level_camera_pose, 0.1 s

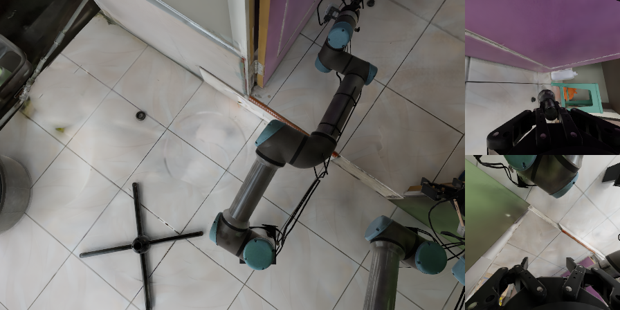R 574 890 59, 0 88 48, -100 -1 2, 87. L 438 1056 792, 40 49 77, 31 -87 38, 27. Camera 1480, -6 99 16, 100 6 0
R643722265500588548400499502087 L609764448540549577531413538027

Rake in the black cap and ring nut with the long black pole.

L610767448540548578537414534000
